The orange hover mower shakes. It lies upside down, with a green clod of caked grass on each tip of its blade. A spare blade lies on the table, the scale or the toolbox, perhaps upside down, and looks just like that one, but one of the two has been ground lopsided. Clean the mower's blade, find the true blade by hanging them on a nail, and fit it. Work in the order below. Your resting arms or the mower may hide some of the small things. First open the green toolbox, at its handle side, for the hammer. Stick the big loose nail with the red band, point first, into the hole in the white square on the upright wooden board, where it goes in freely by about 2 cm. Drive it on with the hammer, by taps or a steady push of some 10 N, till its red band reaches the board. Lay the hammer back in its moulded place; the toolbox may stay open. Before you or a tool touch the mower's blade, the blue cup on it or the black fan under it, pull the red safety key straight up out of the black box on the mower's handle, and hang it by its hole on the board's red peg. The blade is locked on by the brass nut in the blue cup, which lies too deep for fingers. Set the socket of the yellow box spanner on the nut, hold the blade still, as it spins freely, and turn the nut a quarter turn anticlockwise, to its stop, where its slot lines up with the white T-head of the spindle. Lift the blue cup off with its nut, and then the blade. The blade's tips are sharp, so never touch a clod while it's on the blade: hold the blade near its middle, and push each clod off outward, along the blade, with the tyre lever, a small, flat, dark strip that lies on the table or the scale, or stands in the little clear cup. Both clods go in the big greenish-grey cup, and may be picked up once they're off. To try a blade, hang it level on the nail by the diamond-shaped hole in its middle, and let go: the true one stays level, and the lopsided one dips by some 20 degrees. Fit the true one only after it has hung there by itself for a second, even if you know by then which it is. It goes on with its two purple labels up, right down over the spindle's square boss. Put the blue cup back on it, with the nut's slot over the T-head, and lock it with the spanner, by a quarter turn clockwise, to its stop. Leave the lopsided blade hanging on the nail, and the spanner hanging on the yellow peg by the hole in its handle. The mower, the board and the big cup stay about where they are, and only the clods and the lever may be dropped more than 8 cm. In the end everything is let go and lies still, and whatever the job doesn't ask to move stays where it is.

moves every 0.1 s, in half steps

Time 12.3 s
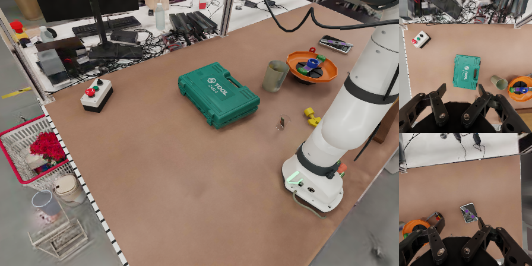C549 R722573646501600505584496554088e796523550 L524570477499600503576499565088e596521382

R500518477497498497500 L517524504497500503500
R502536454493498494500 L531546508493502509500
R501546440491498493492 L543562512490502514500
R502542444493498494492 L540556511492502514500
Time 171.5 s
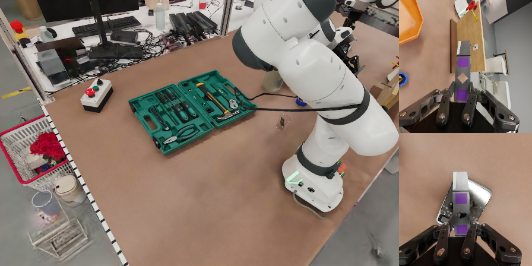C549 R759669625501600499519501598044e841536572 L667632443575561474544425451044e548551373

L460492472503498507490
L461490470503498507490
L442488458504496511490
L455492470505496507490
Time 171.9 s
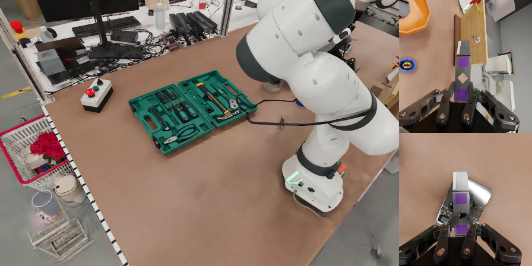C549 R759669625501600499519501598044e841536572 L658630436571566476550429451044e549549358

L462490473504498505490
L467490474503500507490
L457490471503498507490
L461490476504498505490
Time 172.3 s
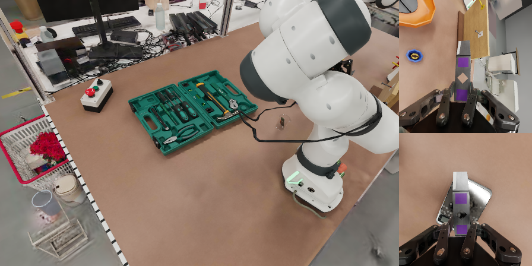C549 R759669625501600499519501598044e841536572 L650629430568570478554432451044e550550345

L477494483
L486494490501500504490
L485494493
L484494491503498503490e496518472
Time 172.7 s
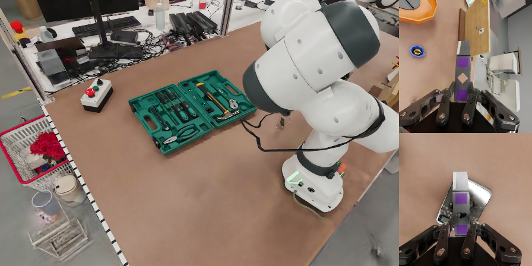C549 R759669625501600499519501598044e841536572 L647628428566572478556433451044e550552338

L485494493
L489494493
L490496495501500502490
L488496496
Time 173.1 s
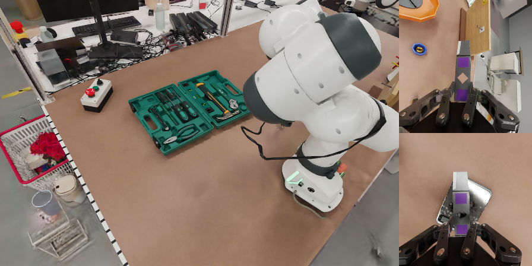C549 R759669625501600499519501598044e841536572 L644628426565573479557434451044e550554334

L490496497503498501490
L496496500
hold
L501496504
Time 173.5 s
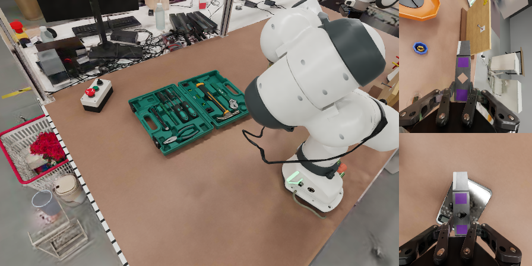C549 R759669625501600499519501598044e841536572 L643628425565573480557435451044e551555332

L500496504
L499498503
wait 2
R494476485
R491452469
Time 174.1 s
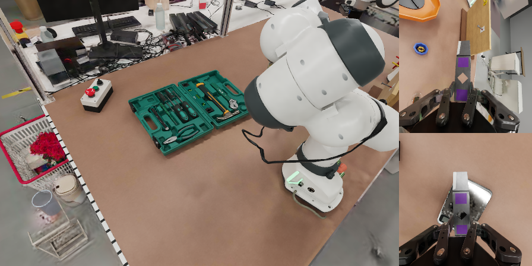C549 R758667624500600499519501598044e841535570 L643628425565573480558435450044e551555332

R485422444499498498490
R483414432
R475422415492492495490
R474438407486488492490
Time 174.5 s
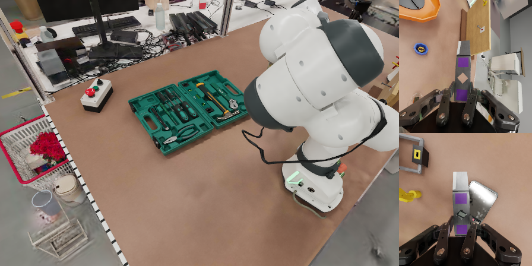C549 R753651609503600496515503599044e845531561 L643628425566573480557435450044e551555332

R474460414486486490490
R476472430488486492490
R478482436488486492490
R484486457490492495490
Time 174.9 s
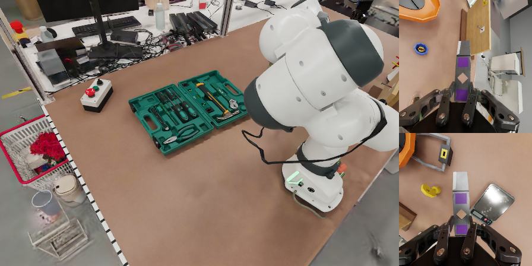C549 R748645594510599489505511599044e844531562 L643628425566573480557435450044e551555332

R486486456490492495490
R484484446489488493490
R477480427488484490490
R483484453491492493490
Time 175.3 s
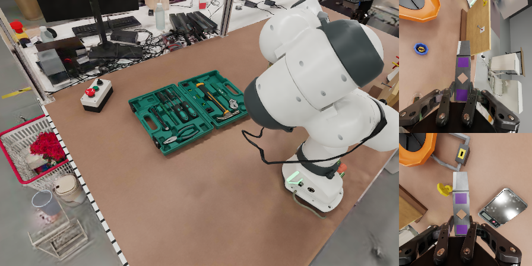C549 R744642583516597483498518598044e841531564 L643628425566573480557435450045e551555332

R486488458492492495490
R486486450489488493490
R477480427486486490490
R481484454491492493490
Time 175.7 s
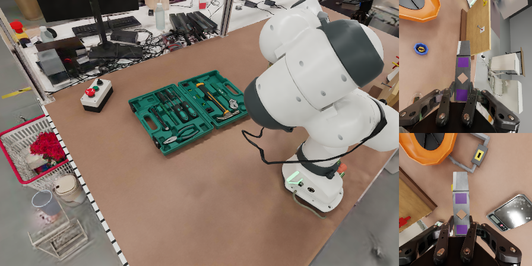C549 R740639572522595477491525596044e835530566 L643628425566573480557435450045e551555332

R485486461492492495490
R485486448489488493490
R475480428486486490490
R481486454491492493490
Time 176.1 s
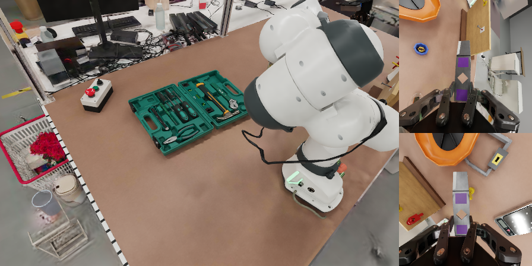C549 R736636561529592473484532593044e828530568 L643628425566573480557435450045e551555332

R485490461492492495490e471500509
R487490447487488494490e471504513
R477486427485486493490
R481490454492492495490
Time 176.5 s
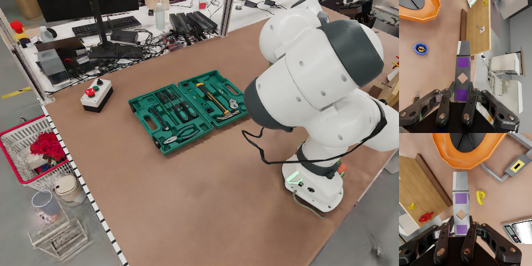C549 R732633550534588469478540589044e821530570 L643628425566573480557435450044e551555332

R485492459490492495490
R485492448485490495490
R475490428485488493490
R480494452492492495490
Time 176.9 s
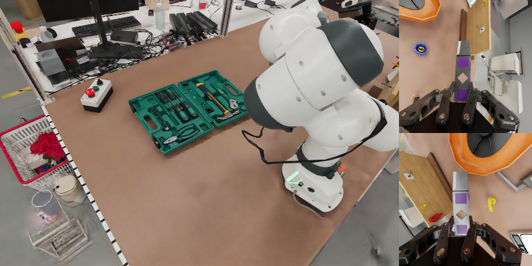C549 R729632539540584464474548584044e813530570 L643628425566573480557435450044e551555332

R484496457488494496490
R483498449483492496490
R476496430483488494490
R480498452490492495490
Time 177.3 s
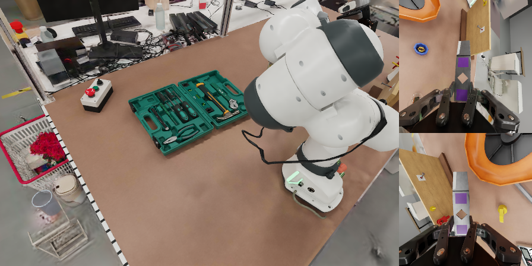C549 R725632527545579459470557577044e803531571 L643628425566573480557435450044e551555332

R481498456488494496490
R484500451483492496490
R475500428481490494490
R481498449489494498490
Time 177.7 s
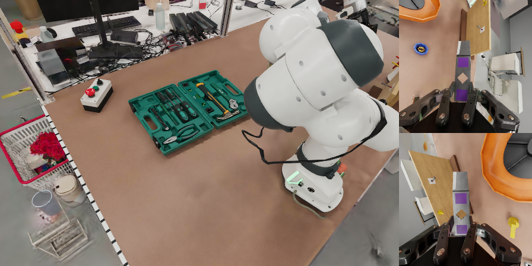C549 R721632516550574454467565568044e794535573 L643628425566573480557435450044e551555332

R483498459489494498490
R481498449484492497490
R475502426481490494490
R479500450490494495490
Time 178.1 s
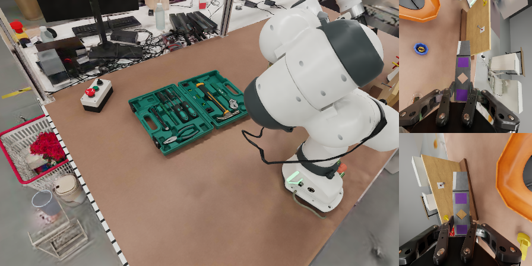C549 R717632504554568450465572559044e784541575 L643628425566573480557435450044e551555332

R480498458488496496490
R479496450484492497490
R475500428481490494490
R482502451490492495490
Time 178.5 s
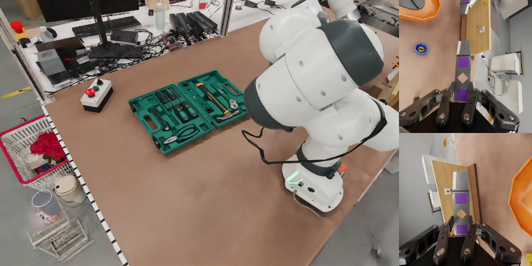C549 R713633493559561447463579550044e774548576 L643628425566573480557435450044e551555332

R482496458488494496490
R482494451484492497490
R478500429481490494490
R484502451488494496490
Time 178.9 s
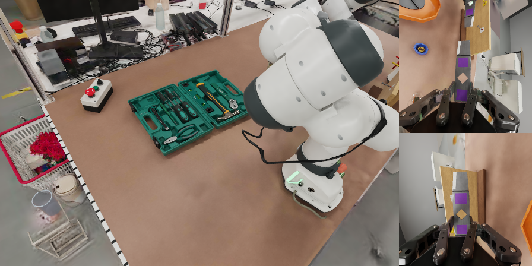C549 R709633482564554445463584539044e764556574 L643628425566573480557435450044e551555332

R495506459484496491490
R509508456479496484490e466540495
R511516449479496484490e460546491
R510520458485498489490
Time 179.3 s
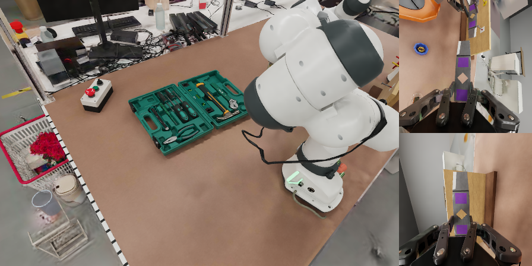C549 R711637472570540441470592527044e757565573 L643628425566573480557435450044e551555332

R515506477485500489490
R523508487486502486490
R520514484488502490490
R511506485492500495490
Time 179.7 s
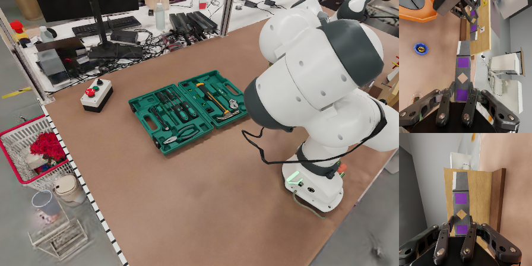C549 R715640469573529438478596520044e755571574 L643628425566573480557435450044e551555332

R508498488494500496490
R507502489493500494490
R507504491493502494490
R507504491493502494490
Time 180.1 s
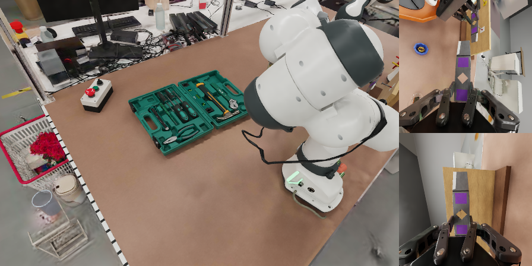C549 R717641467574524437482597517044e753574574 L643628425566573480557435450044e551555332

R507500491494502496490
R507498491494500496490
R502498495
R499496498
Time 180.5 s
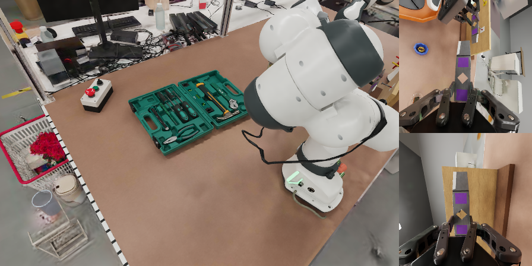C549 R718642466575521437484598514044e753576575 L643628425566573480557435450044e551555332

R498494501
R500494500
R499494498
R500494500
R500494500
R500494500
R500494500
R500496500
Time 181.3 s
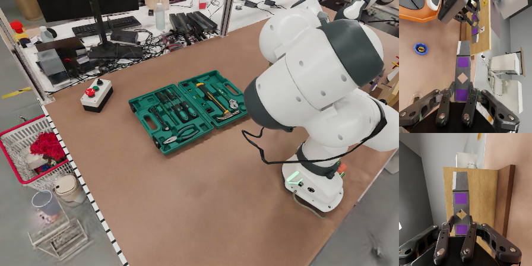C549 R718642466575521437484598514044e753576575 L643628425566573480557435450044e551555332

hold
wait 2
R507498491496500495490
R514498480493500492490
R521500475493500494490
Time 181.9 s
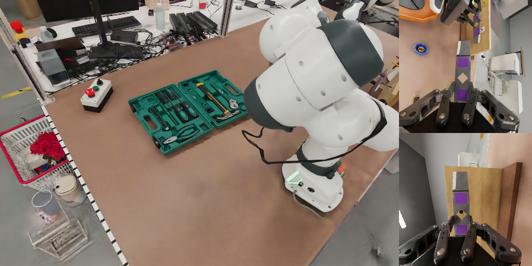C549 R720641464575516436488599511044e752577575 L643628425566573480557435450044e551555332

R519502476
R520500480
R520500480
R512512487
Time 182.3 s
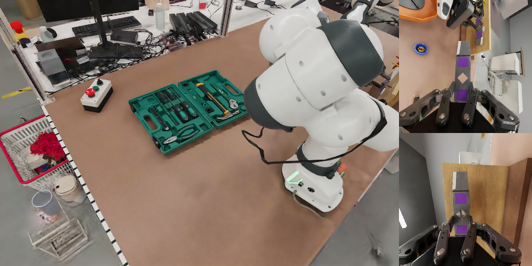C549 R724642460575516436488599510044e752577575 L643628425566573480557435450044e551555332

R504522494
R498518501500500500540
R497508499500500500540
R497500499501500502540
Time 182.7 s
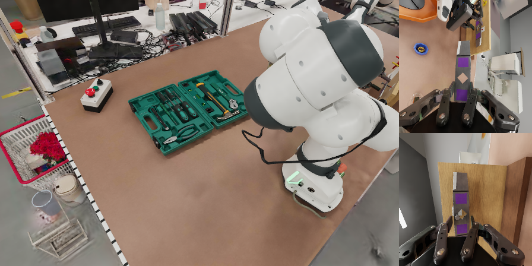C549 R724644459575515436488599510056e752578575 L643628425566573480557435450044e551555332

R498502501501500502536
R500504500500500500527
R500504500500500500517
R500504500500500500508
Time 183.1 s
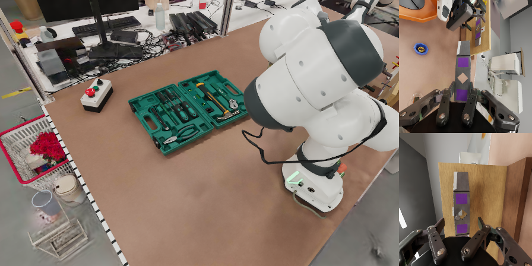C549 R724644459575515436488599510088e752578575 L643628425566573480557435450044e551555332

hold
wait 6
R493500505
R488498509
R488496513
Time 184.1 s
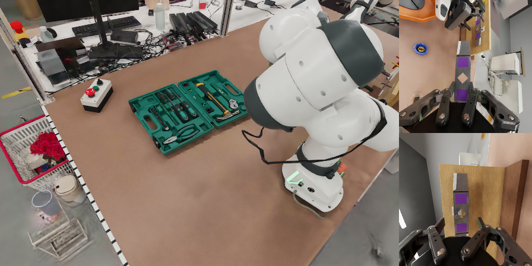C549 R723644460575516435488599510088e752578575 L643628425566573480557435450044e551555332

R493498509
R494498507
R492498507
R489498511
